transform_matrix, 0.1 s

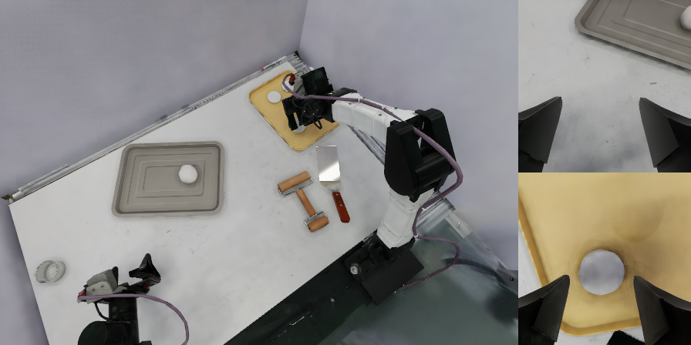R 477 -379 47, 56 -9 -82, -15 -99 1, 73. L 350 286 71, 95 -20 -24, -19 -98 7, 89. Camera 158 -2 759, 30 -20 -93, -55 -84 0
right matrix: 0.815 -0.148 0.561 0.477 -0.119 -0.989 -0.089 -0.379 0.567 0.006 -0.823 0.047; gripper: 0.073
left matrix: 0.253 -0.192 0.948 0.350 0.022 -0.979 -0.204 0.286 0.967 0.072 -0.243 0.071; gripper: 0.089

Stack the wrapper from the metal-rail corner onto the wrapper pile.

right matrix: 0.830 -0.148 0.538 0.474 -0.124 -0.989 -0.080 -0.379 0.544 0.000 -0.839 0.031
left matrix: 0.252 -0.192 0.948 0.350 0.022 -0.979 -0.204 0.286 0.967 0.072 -0.243 0.071
